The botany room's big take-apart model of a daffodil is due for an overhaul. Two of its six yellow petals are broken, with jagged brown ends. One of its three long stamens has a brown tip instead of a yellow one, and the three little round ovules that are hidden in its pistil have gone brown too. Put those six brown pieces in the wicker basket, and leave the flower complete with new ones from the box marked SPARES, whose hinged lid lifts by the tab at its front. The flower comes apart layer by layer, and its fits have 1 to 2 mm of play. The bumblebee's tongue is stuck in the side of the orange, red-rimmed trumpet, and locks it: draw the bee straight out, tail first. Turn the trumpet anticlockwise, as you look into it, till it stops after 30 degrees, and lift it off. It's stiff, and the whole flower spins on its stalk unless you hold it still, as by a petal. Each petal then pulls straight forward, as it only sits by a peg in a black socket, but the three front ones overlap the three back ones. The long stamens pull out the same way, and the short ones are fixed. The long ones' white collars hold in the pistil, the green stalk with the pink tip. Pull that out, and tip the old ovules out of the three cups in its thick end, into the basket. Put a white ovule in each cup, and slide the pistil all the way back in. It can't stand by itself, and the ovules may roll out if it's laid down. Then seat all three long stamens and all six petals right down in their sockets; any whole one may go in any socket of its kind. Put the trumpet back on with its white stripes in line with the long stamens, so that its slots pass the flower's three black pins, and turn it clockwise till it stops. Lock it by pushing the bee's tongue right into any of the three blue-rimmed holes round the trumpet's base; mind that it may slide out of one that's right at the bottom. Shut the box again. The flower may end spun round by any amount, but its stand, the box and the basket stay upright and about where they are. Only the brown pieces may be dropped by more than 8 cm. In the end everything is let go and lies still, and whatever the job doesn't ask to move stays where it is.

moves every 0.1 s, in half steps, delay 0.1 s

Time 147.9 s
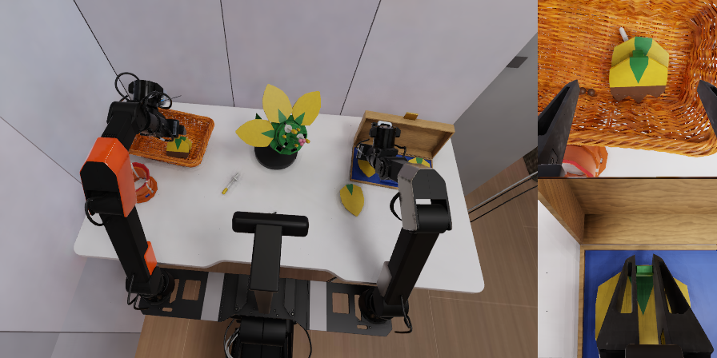C562 R591713393515570570598499479013 L427691390503588547600500493092

R500476502
R500490500
R500494500
R500496500
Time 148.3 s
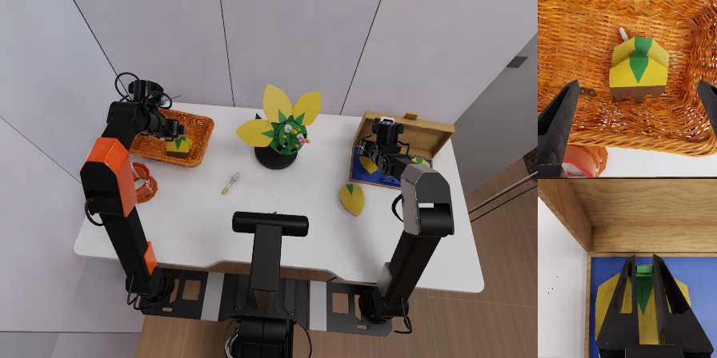C562 R591708394515568572598500479013 L427691390503588547600500493092

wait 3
R489494489504502504490 L514498491500500494500
R479490475508506508490 L529494484501500488500
R455482445515512517490 L560486464502498472500
R433472424523516525490 L587480449502496460500
